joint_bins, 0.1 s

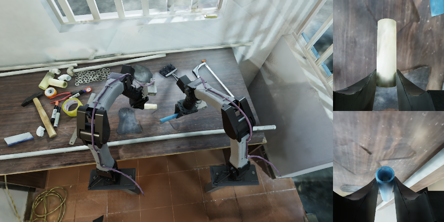R joints 31 115 87 -59 -12 102, 303 -34 65, -5 21 -98, -94 -33 -2, 22. L joints -13 107 87 -60 33 67, 347 151 107, 1 -56 -83, -99 -11 7, 28. Camera -147 20 984, 46 1 -89, -3 -100 -2

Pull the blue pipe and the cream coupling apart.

132 128 124 134 128 133 27 127 133 139 117 120 135 41
